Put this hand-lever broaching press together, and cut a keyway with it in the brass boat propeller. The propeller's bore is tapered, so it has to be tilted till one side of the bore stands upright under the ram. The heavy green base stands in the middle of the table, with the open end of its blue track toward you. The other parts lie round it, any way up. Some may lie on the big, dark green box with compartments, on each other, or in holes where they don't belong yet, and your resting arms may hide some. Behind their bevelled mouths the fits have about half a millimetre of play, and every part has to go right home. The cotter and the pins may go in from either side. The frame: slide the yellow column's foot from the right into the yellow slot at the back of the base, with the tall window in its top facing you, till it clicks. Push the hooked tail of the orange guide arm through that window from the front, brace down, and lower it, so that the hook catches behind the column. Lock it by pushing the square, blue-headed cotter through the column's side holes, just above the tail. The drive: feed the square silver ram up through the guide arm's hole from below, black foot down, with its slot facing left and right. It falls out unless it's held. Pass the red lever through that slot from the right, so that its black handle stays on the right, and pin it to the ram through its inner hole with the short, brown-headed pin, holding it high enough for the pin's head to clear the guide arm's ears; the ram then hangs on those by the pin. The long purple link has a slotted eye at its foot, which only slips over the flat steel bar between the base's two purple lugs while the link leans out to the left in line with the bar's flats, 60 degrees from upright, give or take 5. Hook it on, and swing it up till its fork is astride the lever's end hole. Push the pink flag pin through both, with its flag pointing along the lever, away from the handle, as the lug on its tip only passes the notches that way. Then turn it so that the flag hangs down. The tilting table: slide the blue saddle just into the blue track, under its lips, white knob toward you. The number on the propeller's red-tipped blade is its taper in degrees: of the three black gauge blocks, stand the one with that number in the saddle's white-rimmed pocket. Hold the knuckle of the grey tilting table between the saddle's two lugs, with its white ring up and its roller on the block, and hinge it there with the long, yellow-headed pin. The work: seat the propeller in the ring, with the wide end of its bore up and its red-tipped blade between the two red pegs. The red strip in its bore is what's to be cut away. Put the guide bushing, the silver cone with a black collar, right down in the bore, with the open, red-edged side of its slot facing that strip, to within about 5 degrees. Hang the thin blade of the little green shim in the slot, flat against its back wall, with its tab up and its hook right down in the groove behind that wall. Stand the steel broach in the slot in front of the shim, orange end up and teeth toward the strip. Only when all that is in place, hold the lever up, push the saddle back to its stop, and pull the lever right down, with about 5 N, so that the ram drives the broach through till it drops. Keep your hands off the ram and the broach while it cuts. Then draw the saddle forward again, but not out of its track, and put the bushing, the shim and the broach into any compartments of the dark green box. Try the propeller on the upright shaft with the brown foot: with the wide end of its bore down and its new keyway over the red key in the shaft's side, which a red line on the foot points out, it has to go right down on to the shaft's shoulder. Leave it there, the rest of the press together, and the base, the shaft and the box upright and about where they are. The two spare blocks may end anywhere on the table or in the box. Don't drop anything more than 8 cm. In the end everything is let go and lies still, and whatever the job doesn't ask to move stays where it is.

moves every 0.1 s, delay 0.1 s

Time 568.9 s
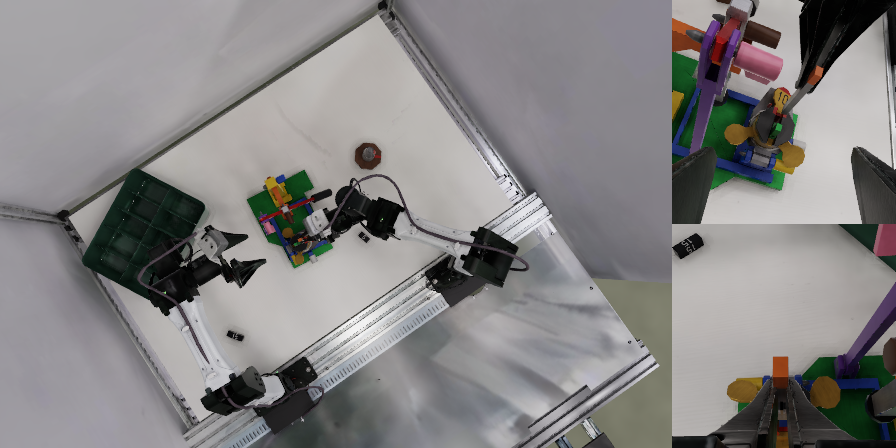C585 R475804263414526456454502589007 L453787256580527554560464429075

hold
hold
hold
R501501501
R501501502
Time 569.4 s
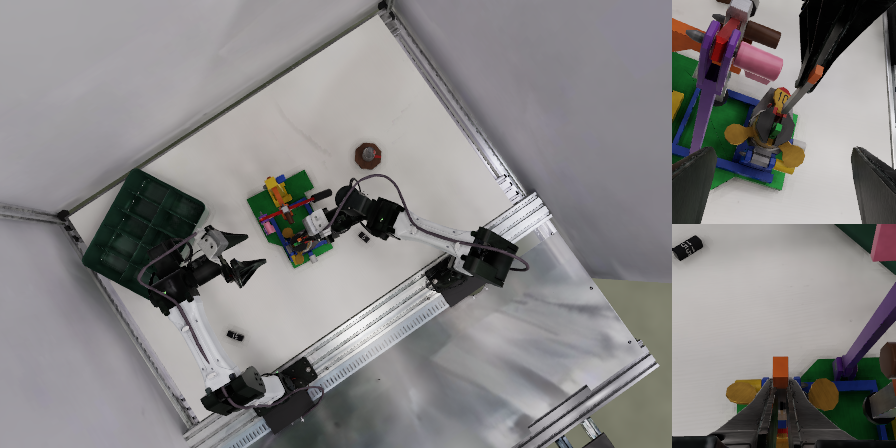C585 R475803263414526456454502589007 L453787256580527554560464429075

R501503503
R501506503
R500506503
R501508503
R501511503
R501511503
R501514502
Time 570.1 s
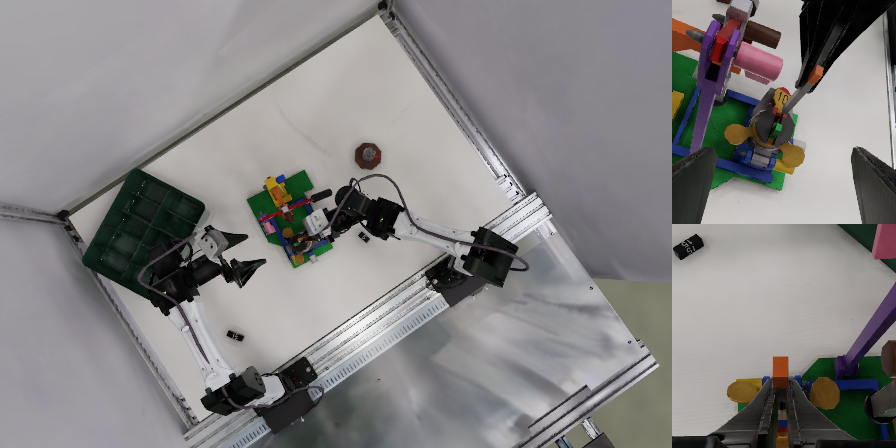C585 R475803263414526456454502589007 L453787256580527554560464429075

R501518502
R501519501
R502519501
R502518501
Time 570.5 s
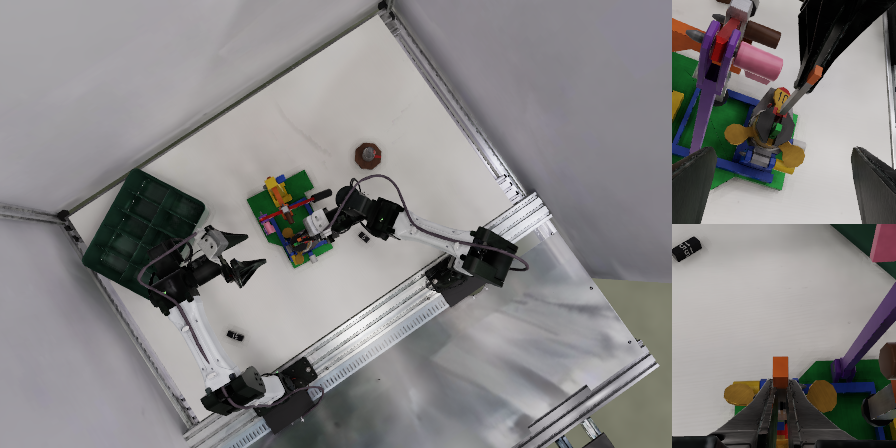C585 R474804263414525456454501589007 L453787256580527554560464429075

R502516501
R502516501
R503516501
R502515501
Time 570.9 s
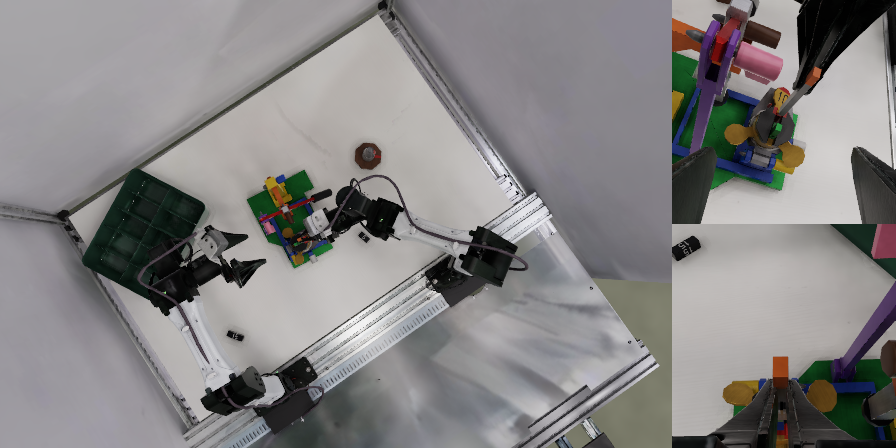C585 R475805263414525456454501589007 L453787256580527554560464429075

R501509501
R500502502
R500498502
R500498502
